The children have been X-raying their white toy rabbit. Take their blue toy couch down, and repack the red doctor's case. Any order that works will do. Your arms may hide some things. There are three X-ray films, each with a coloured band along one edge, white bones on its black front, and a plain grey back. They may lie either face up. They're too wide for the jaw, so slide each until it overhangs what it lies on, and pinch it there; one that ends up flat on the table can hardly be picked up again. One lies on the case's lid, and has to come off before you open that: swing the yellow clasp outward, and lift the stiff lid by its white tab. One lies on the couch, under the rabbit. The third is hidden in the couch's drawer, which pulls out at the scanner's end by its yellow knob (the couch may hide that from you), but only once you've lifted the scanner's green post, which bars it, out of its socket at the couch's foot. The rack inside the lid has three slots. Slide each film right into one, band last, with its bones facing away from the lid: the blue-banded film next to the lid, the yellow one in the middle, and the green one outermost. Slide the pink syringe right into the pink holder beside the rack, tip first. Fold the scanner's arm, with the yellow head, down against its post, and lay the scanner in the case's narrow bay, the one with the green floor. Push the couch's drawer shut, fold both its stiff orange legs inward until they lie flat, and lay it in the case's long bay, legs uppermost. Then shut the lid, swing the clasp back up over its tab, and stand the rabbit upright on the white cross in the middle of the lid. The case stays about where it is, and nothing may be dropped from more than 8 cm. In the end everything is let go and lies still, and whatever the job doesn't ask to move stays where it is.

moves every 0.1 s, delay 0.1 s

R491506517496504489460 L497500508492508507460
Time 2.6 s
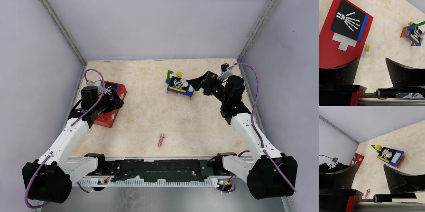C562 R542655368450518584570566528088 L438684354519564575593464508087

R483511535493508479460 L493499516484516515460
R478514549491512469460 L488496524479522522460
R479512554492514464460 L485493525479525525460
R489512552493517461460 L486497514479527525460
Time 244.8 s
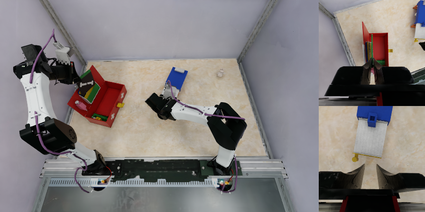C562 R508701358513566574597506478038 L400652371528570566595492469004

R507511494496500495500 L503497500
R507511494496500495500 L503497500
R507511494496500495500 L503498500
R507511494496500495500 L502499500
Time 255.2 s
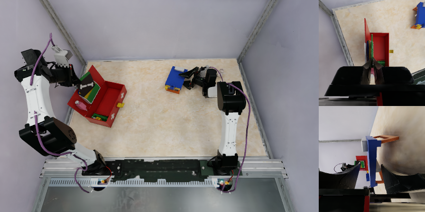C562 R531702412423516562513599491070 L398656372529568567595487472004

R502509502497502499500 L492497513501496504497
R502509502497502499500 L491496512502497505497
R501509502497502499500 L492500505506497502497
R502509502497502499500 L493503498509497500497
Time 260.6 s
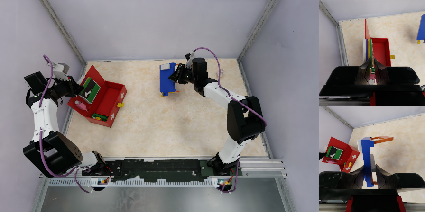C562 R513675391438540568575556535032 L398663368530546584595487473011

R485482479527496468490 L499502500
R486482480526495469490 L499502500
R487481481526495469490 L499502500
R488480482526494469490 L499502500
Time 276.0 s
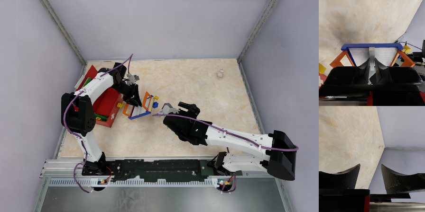C562 R539676341507546589545419538069 L472690354565576494576435493014

R537539536490507530500
R528545542490504530500
R521551546490502530500
R515552550493500531500
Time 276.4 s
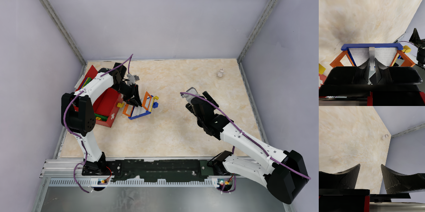C562 R559680353513549586575438524069 L472690354565576493576435493014

R511552553496499531500
R509542560502499532500
R509531566508499532500
R511527568512499530500
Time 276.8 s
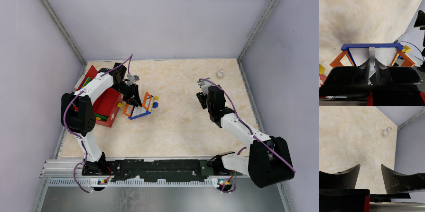C562 R572691368512552585590457513069 L472690354565576493575435493014

R513522571515500529500
R515520572518500527500
R517521571518500525500
R518522566518500522500
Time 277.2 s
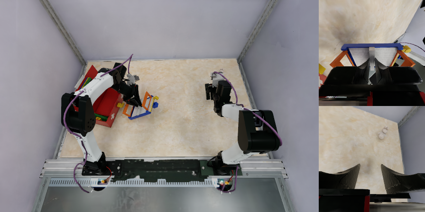C562 R583699387512544589597476498069 L472690354565576493575435493014

R518521562517499520500
R514519553516498517500
R511519547514497515500
R507519537511496512500
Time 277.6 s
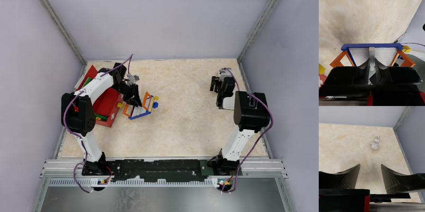C562 R593704404515531594599491487069 L472690354565576493575435493014

R504521530509495510500
R501522522506494509500
R498523516503493508500
R495523510501493506500
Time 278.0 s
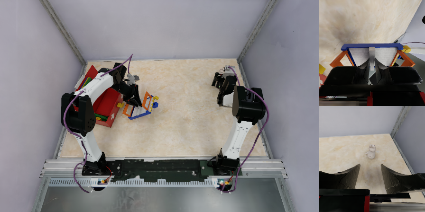C562 R598705413517521596598498483069 L472690354565576493575435493014

R492522505499492505500
R494509504501495502500
R498496505503498500500
R498498504502498500500
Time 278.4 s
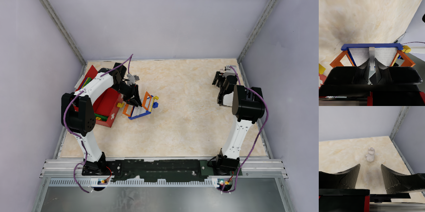C562 R599703415518517597598500482069 L472690354565576493575435493014

R496500504502497500500
R494502504501495501500
R493502504501495501500
R493503504500494501500
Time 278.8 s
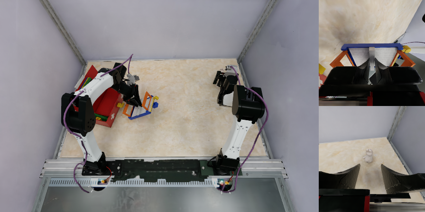C562 R600702415521516596598499479069 L472690354565576493575435493014

R493504504500494501500
R493504504500494501500
R492504504500494501500
R492504504500494501500
R492504504500494501500
R492504504500493501500
R492504504500493501500
R492504503500494501500
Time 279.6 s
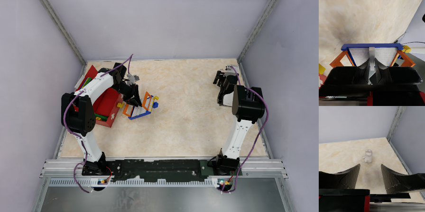C562 R601702415522516596598499478069 L472690354565576493575435493014

R491505503500494501500
R491505503500494501500
R492505503500494501500 L504486499506508500490
R492506503499494501500 L509473497513516501490
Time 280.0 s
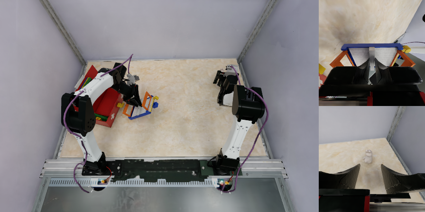C562 R601702415522515596598499478069 L472690354565576493575435493014

R492506502499494501500 L509471496519524504490
R492506502499494501500 L509472495523529507490
R492507502499494501500 L503476492525531510490
R492507502499494501500 L496478492526530512490
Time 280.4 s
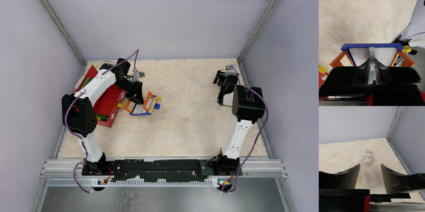C562 R601702415522515596598499478069 L476683353564577492572437469014

R492507502499494501500 L491481495526531513490
R492506502499494501500 L489483497526531514490
R492507502499494501500 L485486501525532515490
R492507502499494501500 L481490503524533515490
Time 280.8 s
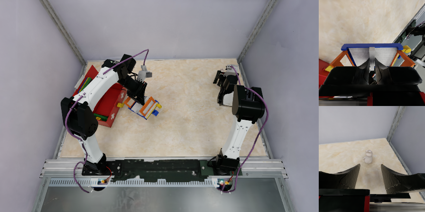C562 R601702415521515597598499478069 L477677350556583492562452438014

R492506502499494501500 L473492507523534516490
R492507502499494501500 L468493511523534516490
R492506502499495501500 L458499518520534517490
R492506502499495501500 L450505523517534517490
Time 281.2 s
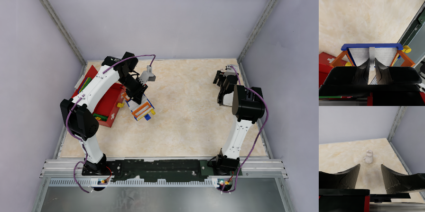C562 R600702416521515597598499479069 L473675351546589494543472414014

R493506502499495501500 L443506527515533517490
R494507502499495501500 L437508530513531517490
R493506502499495501500 L437510530510530517490
R492506502499495501500 L439510528509530517490
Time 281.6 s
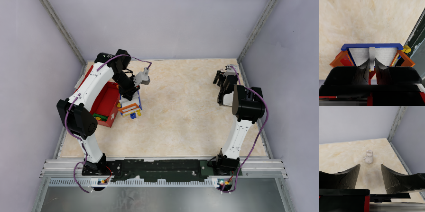C562 R600702416521515597598499479069 L460674356537593496519488403014

R493506502499495501500 L440509527508530517490
R493507502499495501500 L440508526508529517490
R493506502499495501500 L443508525506526516490
R493506502499495501500 L446510525505524515490
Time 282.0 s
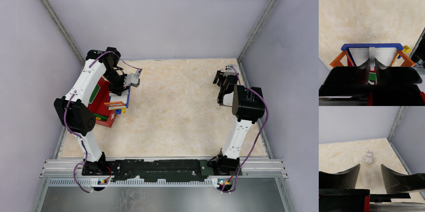C562 R600702416520515597598499479069 L445675364529596498497499400014

R493507502499495501500 L452512524503519513490
R493506502499495501500 L457515522501515512490
R493506502499495501500 L461516521500511511490
R493506502499495501500 L464517520499508510490
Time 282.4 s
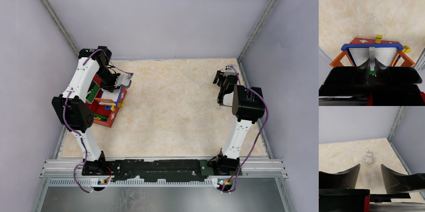C562 R600702416520515597598499479069 L434677370524597500482504402014

R493507502499495501500 L471520515498507511490
R493506502499495501500 L478523511497507512490
R493507502499496501500 L483519508497506512490
R495507501499496501500 L486516505497505510490
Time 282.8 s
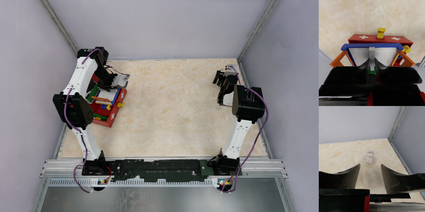C562 R600701416519515597598500481069 L429681373521598498478503402014

R495507501499497501500 L486515504497503509490
R496507501499497501500 L487514503497503509490
R496507501499497501500 L487514503497503509490
R496507501499497501500 L488514502496503509490
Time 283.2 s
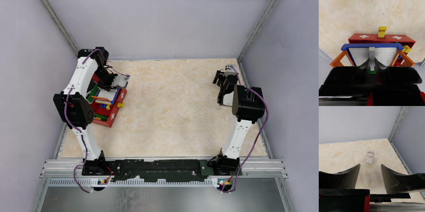C562 R599701416519515597598500481069 L429681373520598499477503403014

R495507501499497501500 L487513502496503508490
R496507501499497501500 L488513501496503508490
R496507501499497501500 L488513502496503508490
R496507501499497501500 L488513502497502508490
R496507501499497501500 L488513502497502508490
R496507501499497501500 L488513502496502508490
R496507501 L488512501496502508490
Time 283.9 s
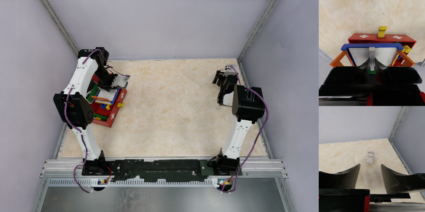C562 R599701416518515597598500482069 L428682373519598499477503403014

R497507500 L488512501496502508490
R499507500 L488512502497502508490
R500508500 L488512502497502508490
R500508499 L488512502497502508490
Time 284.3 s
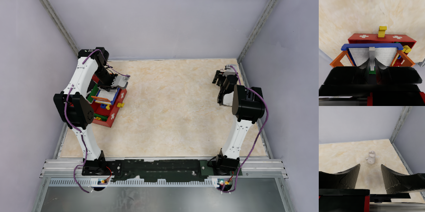C562 R598701416516514598599500484069 L428682373519598499477503403014

R500508499 L488512501496502508490
R500508499 L488512501496502508490
R500508499 L489511501497502507490
R500509499 L490509501497502507490
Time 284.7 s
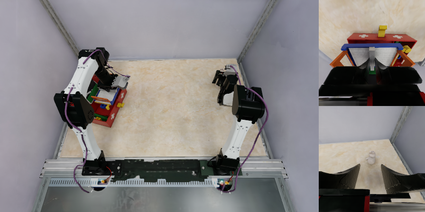C562 R598701416516514598599500484069 L428682374518598498477502403014

R500509499 L490508501498502506490
R500508499 L490508501498502506490
R500508499 L490508501498502506490
R500509499 L491508501498502506490
R500509499 L491507501498502506490
R500509499 L491507501497502506490
R500509499 L491507500497502506490
R500509499 L491507501498502506490
R500508499 L491507502498502506490
R500508499 L491507502498502506490
R500507499 L491507501498502506490
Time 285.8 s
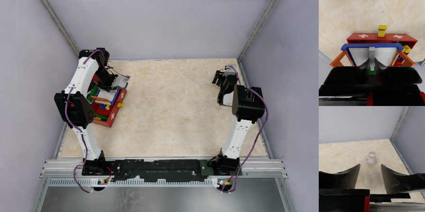C562 R598701416516514598599500484069 L428683374518598498476502403014

R500505499 L491507501498502506490
R500504499 L491507502498502506490
R500504499 L491507501498502506490
R501504499 L491507501498502506490
R500504499 L491507501498501506490
R500504499 L490507501498501506490
R500504499 L490507501498501506490
R500504499 L485516503498502509490
R500504499 L481524505498504512490
R500504499 L479528505498504511490
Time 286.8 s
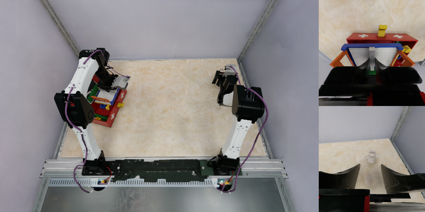C562 R598702416516515598599500484069 L427684374517599497476501403014

R500504499 L480526506499503510490
R500503499 L482523507500502508490
R500502499 L483522507500501507490
L483523506500501507490
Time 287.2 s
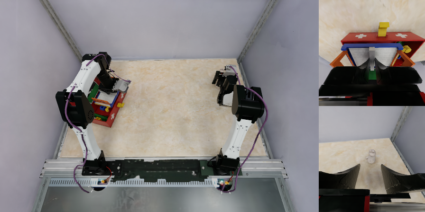C562 R598702416516515598599500484069 L426690374513599497474500404014

L484524506499501507490
L485529506499501507490
L485532507499501506490
L485535506499501506490
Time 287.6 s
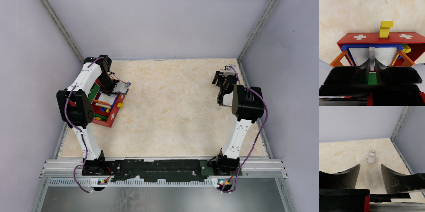C562 R598702416516515598599500484069 L425695375513599497474500404014

L485534507499501506490
L485531506499501506490
L487528505499501506490
L486519502501501506490
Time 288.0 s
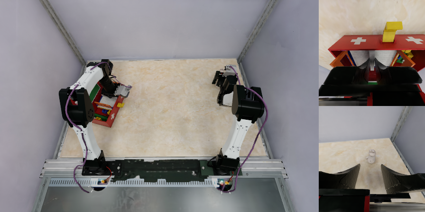C562 R598702416516515598599500484069 L424703376513599497474500404014

L486512500502501506490
L486507500502501506490
L486500502502501506490
L491500500501501503490
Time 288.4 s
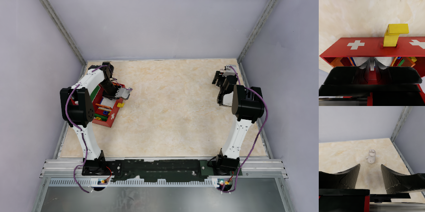C562 R598702416516515598599500484069 L424708375513599497474501404014

L496501499499500501490
L496501499
L496501499
L496501499
L496501499
L496501500
L496501500
L496501500
L496501500
L496501500
L496501500
L496501500
L496501500
L496501500
L494501501500501503517
L491501501500501504517
L491501501500501504516
L493501500500501504500
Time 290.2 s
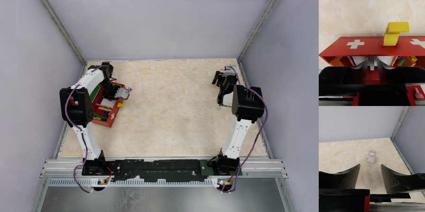C562 R598703416516515598599500484069 L423708375512599497474501404029

L500482500501501503500
L506462500501501503500
L508447500502497503500
L509438500503493503500
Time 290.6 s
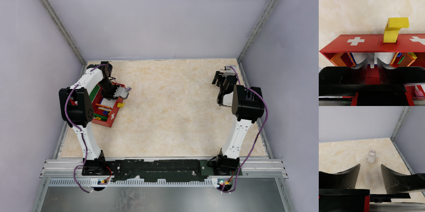C562 R598703416516515597599500484069 L422704377512599499474502404029

L509454499502481502500
L509472500500470501500
L507482507502461499500
L506486515505456497500
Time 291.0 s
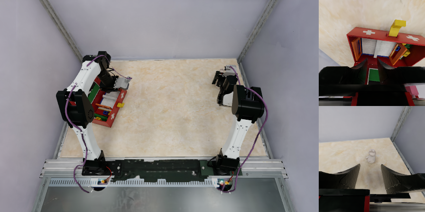C562 R598703416516515597599500484069 L424691380512599507490508401029

L507488519506454495500
L507492520506453494500
L504493523507452492500
L501492525508452490500
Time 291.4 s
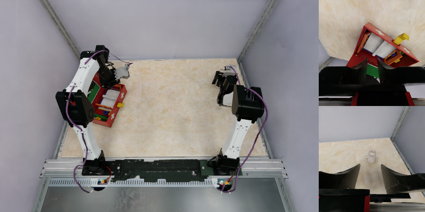C562 R598703416516515597599500484069 L425685384513598517531513406029

L501492528509452488500
L502492530510452487500
L502494531510454486500
L503497532510456485500
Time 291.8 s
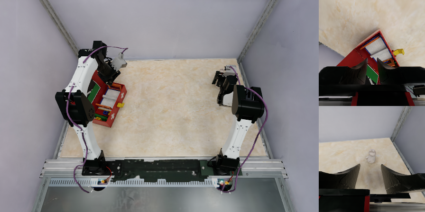C562 R598703416516515597599500484069 L426682388513595529568513428029

L504509531507461487500
L504520529505466488500
L503525528504472490500
L503527526504476492500
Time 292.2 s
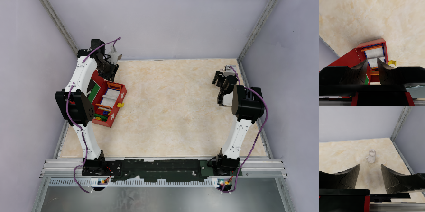C562 R598703416516515597599500484069 L427683394512591539589507455029

L502523522504481494500
L501519520504485496500
L500514517503489498500
L499511514503493500500
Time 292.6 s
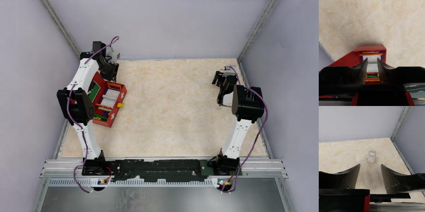C562 R598703416516515597599500484069 L428687397512590542595501470029

L502506510502496499500
L505499508503498499500
L505499507503498499500
L505500507503499499500
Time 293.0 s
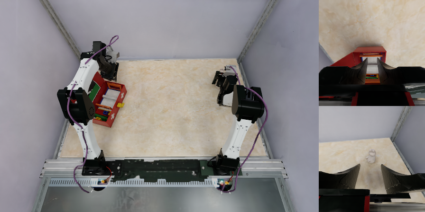C562 R598703416516515597599500484069 L428687398513589543596500472029

L505500507503499499500
L504500507503499499500
L504500507503499499500
L504500507503498499500
L504500507503498500500
L504500507503498500500
L503500507503499500500
L503500507503499500500
L503500507503499500500
L504500507503499500500
L504500507503499500500
L503500506
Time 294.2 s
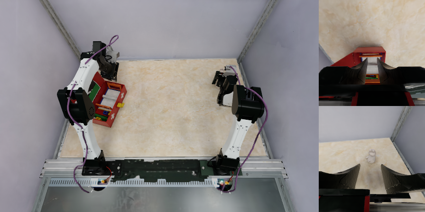C562 R598703416516515597599500484069 L428687399513589544596500472029

L503500505
L503501505
L503501505
L503501505
L503501505
L503501505
L503501504
L501501503
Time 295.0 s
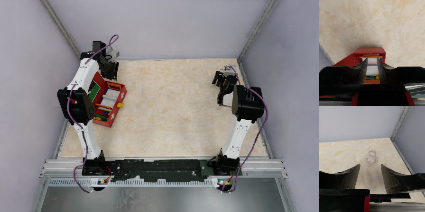C562 R598703416516515597599500484069 L428687400513588545596500472029

L501502501
L500502500
L500502500
L500503500
L500503500
L500503500
L500503500
L500503499
L501503499
L501513501498499501500
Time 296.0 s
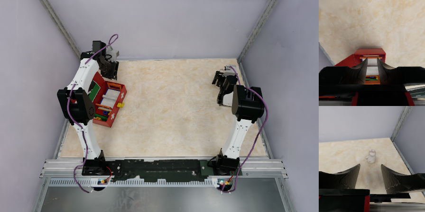C562 R598703416516515597599500484069 L428687400513588546596500473029

L502524504496499502500
L502528504496499502500
L502532503495499503500
L502529500496500502500
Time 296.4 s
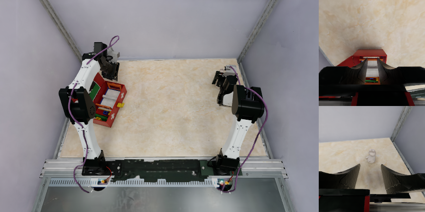C562 R598703416516515597599500484069 L428691401512589545597500474029

L502524500497500502500
L502516501
L502511502
L500505497
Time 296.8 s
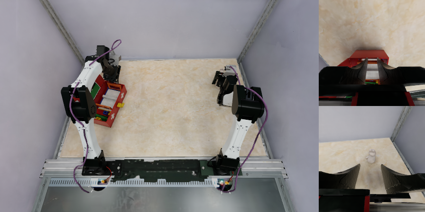C562 R598703416516515597599500484069 L428696401511590542597500474029

L498499491500500502500
L493500486
L488501481498500503500
L487500479497500503500
L489499475496500503500
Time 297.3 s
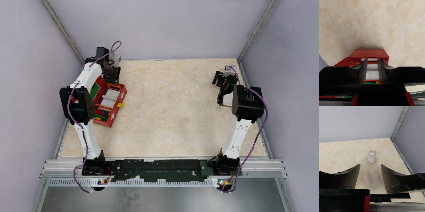C562 R598703416516515597599500484069 L428697399511589544597500474029

L487499472496500503500
L486497472498500503500
L487497477
L487498481
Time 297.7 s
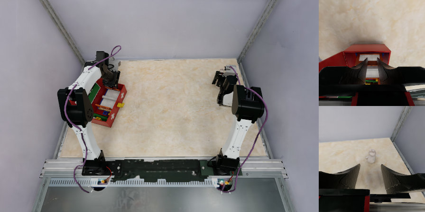C562 R598703416516515597599500484069 L427700392511591540597500475029

L489502484
L489507485
L490510488
L490512490
